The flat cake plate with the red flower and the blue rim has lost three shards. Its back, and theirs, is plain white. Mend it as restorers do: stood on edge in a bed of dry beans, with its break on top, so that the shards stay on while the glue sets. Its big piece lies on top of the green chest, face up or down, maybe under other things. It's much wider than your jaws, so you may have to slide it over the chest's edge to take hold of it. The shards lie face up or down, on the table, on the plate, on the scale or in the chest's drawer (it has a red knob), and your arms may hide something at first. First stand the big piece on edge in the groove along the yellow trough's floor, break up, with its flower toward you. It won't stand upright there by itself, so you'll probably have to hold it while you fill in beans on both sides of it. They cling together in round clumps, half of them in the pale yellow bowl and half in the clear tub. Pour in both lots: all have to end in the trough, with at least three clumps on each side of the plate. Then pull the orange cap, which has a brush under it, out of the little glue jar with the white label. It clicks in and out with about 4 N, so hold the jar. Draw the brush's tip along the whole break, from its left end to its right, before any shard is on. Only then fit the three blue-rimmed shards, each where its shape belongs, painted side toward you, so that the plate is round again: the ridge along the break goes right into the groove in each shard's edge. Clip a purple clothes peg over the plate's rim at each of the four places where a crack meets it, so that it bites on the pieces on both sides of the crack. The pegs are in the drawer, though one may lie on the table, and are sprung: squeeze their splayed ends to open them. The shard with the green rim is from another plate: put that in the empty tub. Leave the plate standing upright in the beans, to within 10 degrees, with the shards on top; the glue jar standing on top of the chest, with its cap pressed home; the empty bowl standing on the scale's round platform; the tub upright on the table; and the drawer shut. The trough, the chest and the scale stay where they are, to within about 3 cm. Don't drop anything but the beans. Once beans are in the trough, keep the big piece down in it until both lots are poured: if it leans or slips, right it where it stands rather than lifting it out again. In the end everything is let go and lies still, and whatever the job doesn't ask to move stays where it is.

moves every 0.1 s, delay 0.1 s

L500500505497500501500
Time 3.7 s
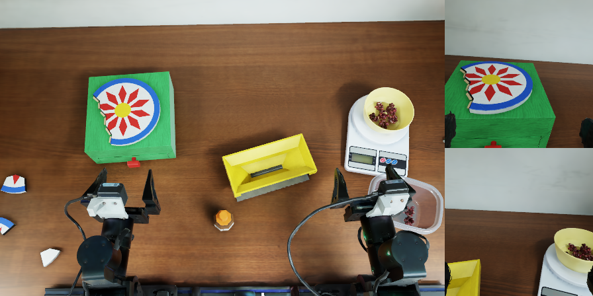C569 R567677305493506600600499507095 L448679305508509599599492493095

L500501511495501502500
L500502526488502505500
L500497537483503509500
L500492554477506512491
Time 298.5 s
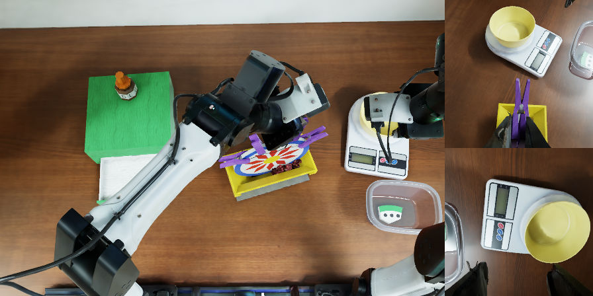C569 R585672327494599515502485599040 L535662323573566519529496404011

L500504496
L500504497
L500502498
hold
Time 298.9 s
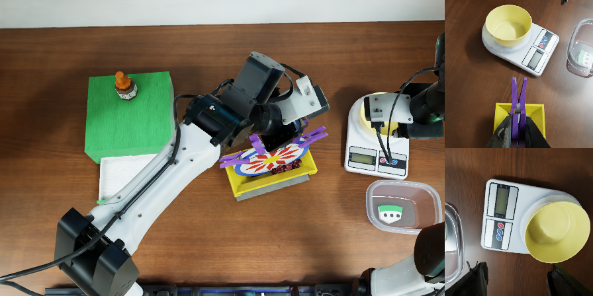C569 R585672327494599515502485599040 L535663323573566518527496404011

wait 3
L500502502
L501504503
L501508503500500502500
L501512502499500503500
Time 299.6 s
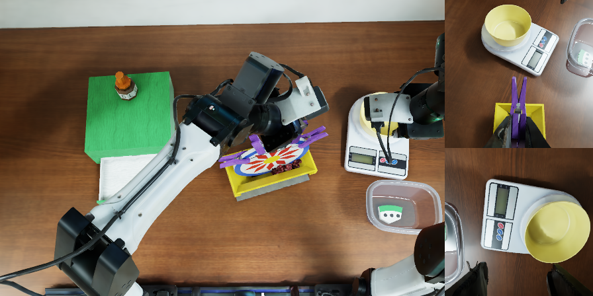C569 R585672327494599515502485599040 L535663323573566517526496404011

L501513501498500503500
L500516501498500504500
L500519501497500505500
L500521501496500505500
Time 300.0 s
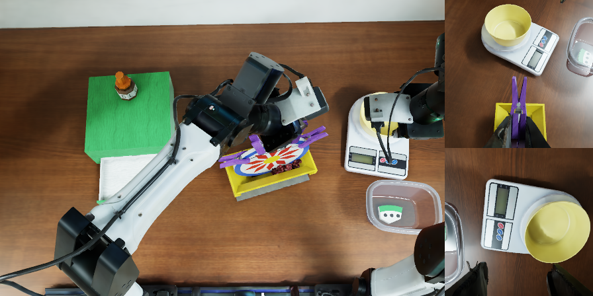C569 R585672327494599515502485599040 L535663323573566517526496403011

L500519501497500505500
L499519501497500505500
L499519501497500505500
L499518501497500505500
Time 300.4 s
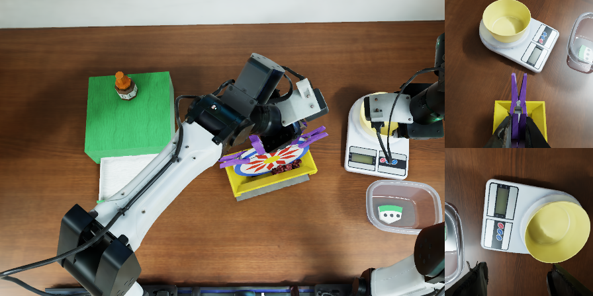C569 R585672327494599515502485599040 L535665323572567516525496403011

L499517501497500505500
L499514501497500504500
L500512502498499503500
L500511502498499503500
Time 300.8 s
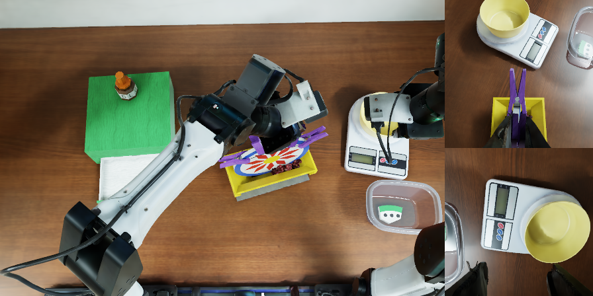C569 R585672327494599515502485599040 L535667322571569515525495403011

L500511502498499503500
L500509502498499502500
L500505502
hold
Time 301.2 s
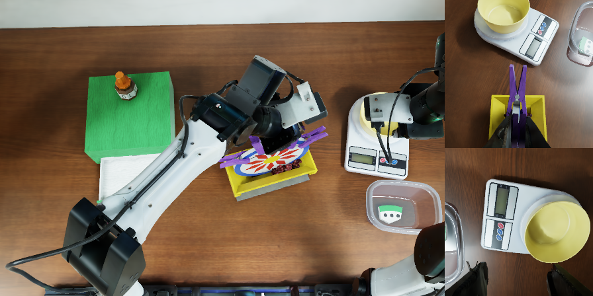C569 R585672327494599515502485599040 L535670323570570513525494403011

hold
hold
hold
hold
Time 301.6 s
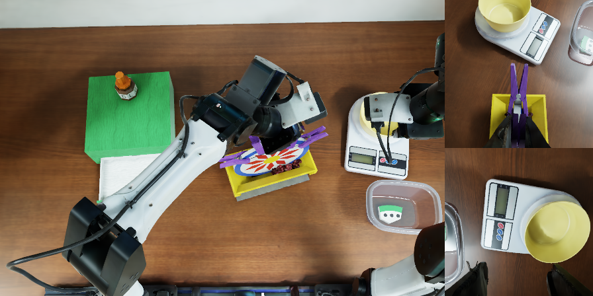C569 R585672327494599515502485599040 L535670323569571514525494403011

R498502493500499498500
R497504486500498497500
R493508467501496493492
R490509453502493489492
R479512446504493489491
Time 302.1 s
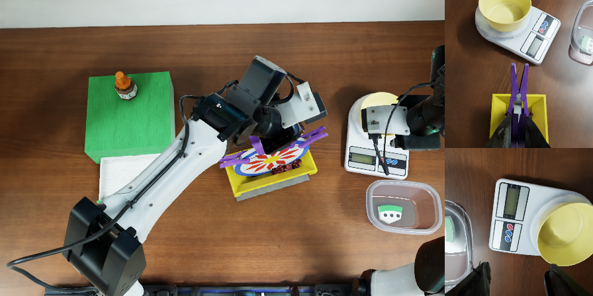C569 R584676320497599514501486599035 L535670323569571514525494403011

R471515450507493491494
R456520462511497499494
R444523474514501507500
R435524482514504517500
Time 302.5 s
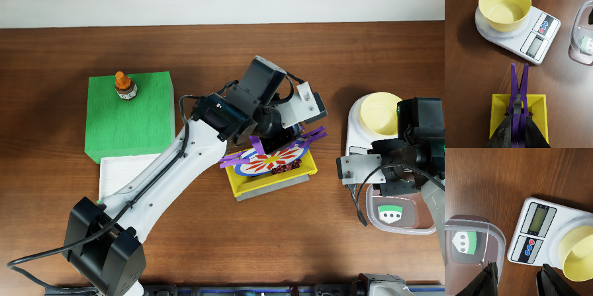C569 R571682304501596527489474596025 L535670323569571514525494403011

R430525483512506523500
R425525483508505529495
R423526482504504532495
R424526480498502534495
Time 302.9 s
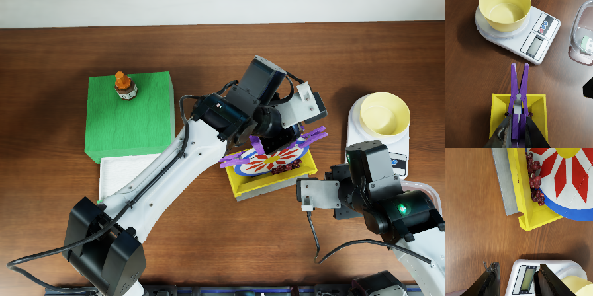C569 R548690301479587545495453588021 L535670323569571514525494403011

R425527478494500534500
R430523481493501532500
R436521482492502530500
R448518489493508527494
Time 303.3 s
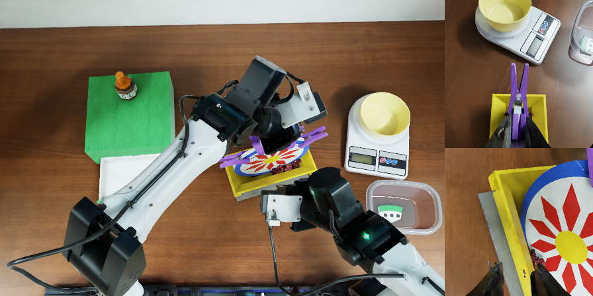C569 R523696298448570549509447585018 L535670323569571514525494403011

R458515495496514524494
R470508505499523525492
R481504514502530526494
R491504519500533527500
